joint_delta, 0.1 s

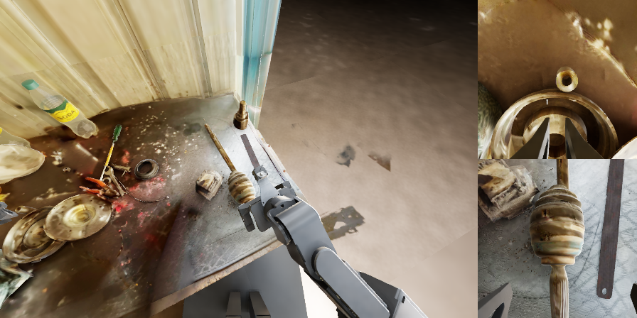R joints 11 12 45 -127 7 -17 79, 345 -30 125, 49 26 -83, 46 -89 0, 99. L joints -29 -57 25 80 70 32 -61, 310 680 93, 14 21 -97, 82 -58 -1, 13. Torso joints 60. Base. Camera 218 30 572, 50 -1 -87, -1 -100 0

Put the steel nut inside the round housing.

R500500500500500500500501 L595483419477500502502514 B500500500
